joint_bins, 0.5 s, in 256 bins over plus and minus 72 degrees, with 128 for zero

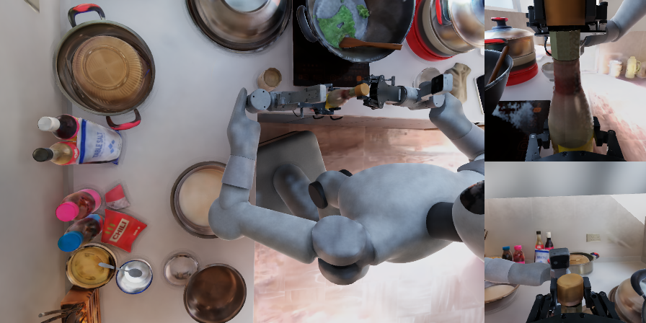R joints -10 52 -18 -125 52 -11 33, 321 -24 258, 33 92 24, 94 -34 0, 31. L joints -32 38 50 -88 -46 -4 -71, 321 -15 127, -25 -97 -5, -97 25 0, 52. Camera 331 461 898, -12 -17 -98, -31 -93 20

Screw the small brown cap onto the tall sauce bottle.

128 127 128 130 128 127 130 0 128 128 128 128 128 128 128 37
